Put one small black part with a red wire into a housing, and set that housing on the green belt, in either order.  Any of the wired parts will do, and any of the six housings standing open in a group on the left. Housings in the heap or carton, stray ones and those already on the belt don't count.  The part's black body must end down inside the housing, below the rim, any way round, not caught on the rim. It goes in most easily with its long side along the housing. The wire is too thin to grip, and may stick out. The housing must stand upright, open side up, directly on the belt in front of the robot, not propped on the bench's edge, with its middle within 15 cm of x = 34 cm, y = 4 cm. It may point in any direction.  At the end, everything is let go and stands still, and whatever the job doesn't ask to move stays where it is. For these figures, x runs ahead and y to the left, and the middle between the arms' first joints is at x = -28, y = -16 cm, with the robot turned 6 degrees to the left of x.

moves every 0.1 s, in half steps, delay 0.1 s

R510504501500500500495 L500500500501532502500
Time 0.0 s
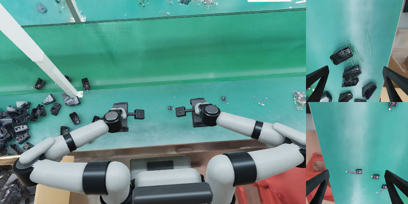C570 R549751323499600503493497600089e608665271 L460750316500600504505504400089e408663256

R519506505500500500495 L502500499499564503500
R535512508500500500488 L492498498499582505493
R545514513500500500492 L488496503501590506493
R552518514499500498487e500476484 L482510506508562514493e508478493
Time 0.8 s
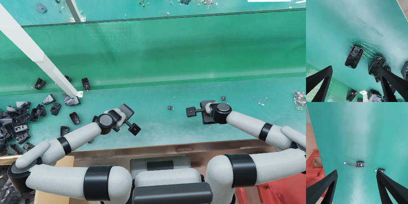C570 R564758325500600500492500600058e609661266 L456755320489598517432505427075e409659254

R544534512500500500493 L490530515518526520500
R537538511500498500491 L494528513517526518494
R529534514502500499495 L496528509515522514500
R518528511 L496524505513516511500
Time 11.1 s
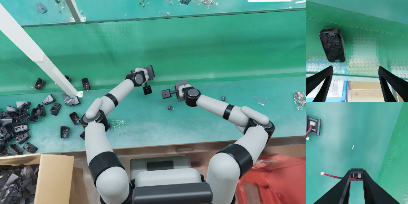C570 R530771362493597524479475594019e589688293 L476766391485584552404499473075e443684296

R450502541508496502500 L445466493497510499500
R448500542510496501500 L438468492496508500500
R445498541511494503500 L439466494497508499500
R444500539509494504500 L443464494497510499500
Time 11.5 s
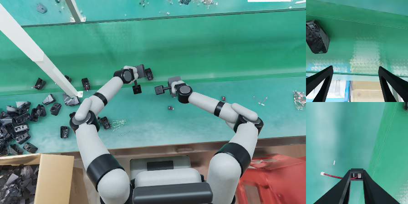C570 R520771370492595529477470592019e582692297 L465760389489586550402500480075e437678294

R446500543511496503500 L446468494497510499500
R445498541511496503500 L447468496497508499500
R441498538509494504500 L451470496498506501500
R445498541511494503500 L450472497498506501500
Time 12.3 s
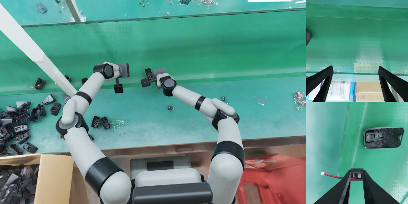C570 R501772385488592538472460587019e564697303 L448752386495588547400500490075e431670290

R465498527508498502500 L479484500500502500500
R477500516505498501500 L488488500
R480500514 L489490502
R482500517505498501500 L494490501
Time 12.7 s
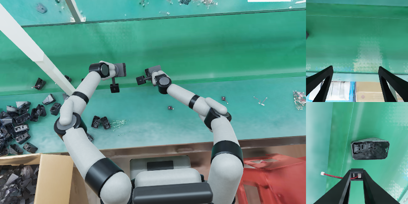C570 R497772388487591540472458586019e558698304 L446751386496588546400500491075e430669289

R481498515505498501500 L494492501501502502500
R481498511505498501500 L495490503
R485498511 L497492502
R488500511 L494492501
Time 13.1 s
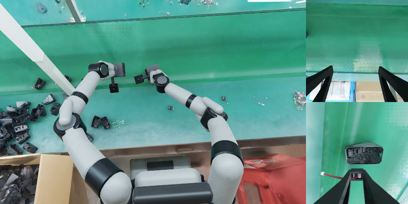C570 R494772390487590542471456585019e555698305 L445751386496588547400500492075e430669289

R488500511504498502500 L494492501
R488498511505498501500 L494492501
R492498509 L497492502500502500500
R494500506 L497492502
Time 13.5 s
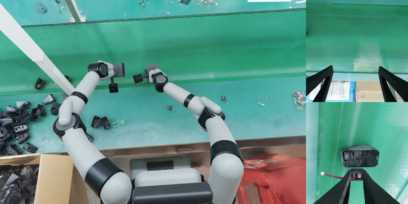C570 R493772391486589543471455584019e553698305 L445750385496589546400500492075e430669289

R496498505 L498494504
R498500504 L501496502
R499500505
R499500505
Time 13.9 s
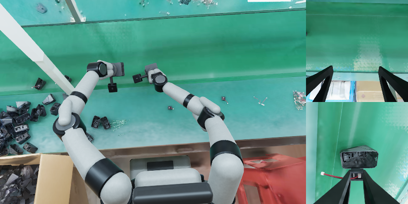C570 R492772392486589543471455584019e552698305 L444750386496588547400500492075e430669289

hold
hold
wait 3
R494506501501498502500
R486512504501496502500
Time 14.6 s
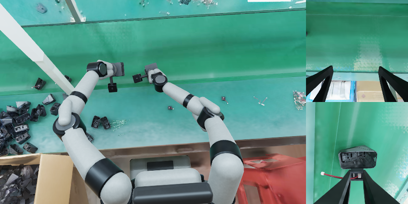C570 R492772392485588544470453583019e551699305 L444749386496588547400500492075e430668289

R486516504500496500500
R485516502500496500500
R489508502
R494508501
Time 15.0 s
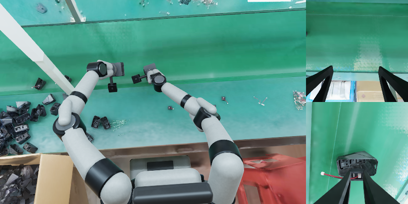C570 R489775393484588544468453583019e548700305 L444749386496588547400500492075e430668289

R498510501
R498512501
R497512499
R497510499
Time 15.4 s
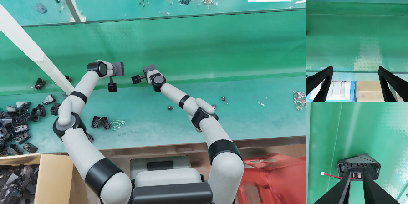C570 R489777393484588544469453583019e547700305 L444749386496588547400500492075e430668289

R497510499
R498506501
hold
hold
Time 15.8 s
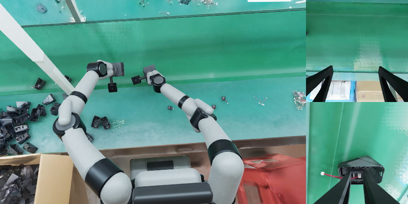C570 R489779393484588544469453583019e546701305 L444749386496588547400500492075e430668289

hold
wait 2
R500500500500500500514
R500500500500500500508
hold
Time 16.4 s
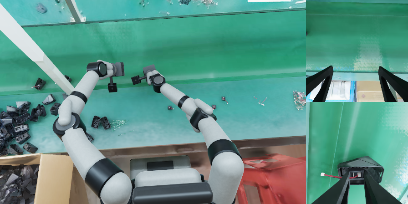C570 R489779393484588544468453583028e546701305 L444749386496588547400500492075e430668289

hold
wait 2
R500490500
R500480500
R502464496
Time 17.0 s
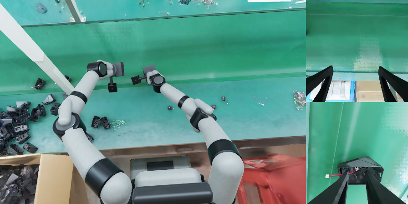C570 R488777393483588544468453582027e547700305 L444749386496588547400500492075e430668289

R508452493
R512446489499500498519
R517446481499500498519
R514470485496500498511
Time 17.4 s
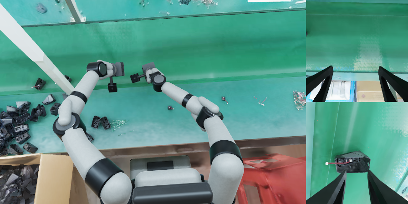C570 R488767391482588545469452582043e552698305 L444749386496588547400500492075e430668289

R513492495
R507504496
R507504496
R507504496
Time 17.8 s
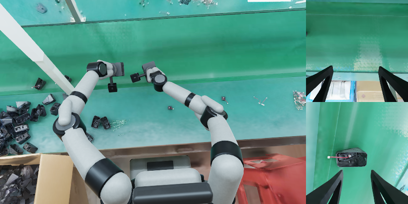C570 R489765391482588545468452582044e555696305 L444749386496588547400500492075e430668289

R507504496
R506502499
R504502500
hold
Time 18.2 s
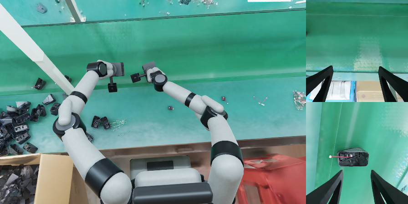C570 R489765390483588544468453582044e555696306 L444749386496588547400500492075e430668289

hold
hold
hold
hold
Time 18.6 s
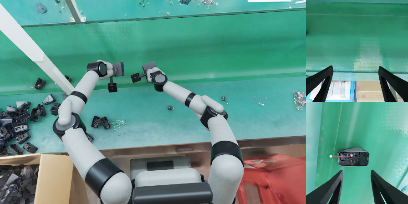C570 R490766390483588543468453582044e555696306 L444749386496588547400500492075e430668289

hold
hold
hold
hold
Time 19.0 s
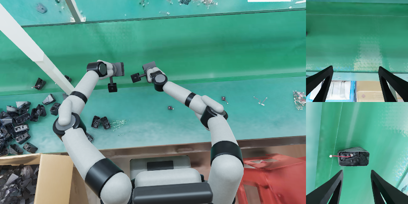C570 R490766390483588543468453583044e555696306 L444749386496588547400500492075e430668289

hold
hold
hold
hold
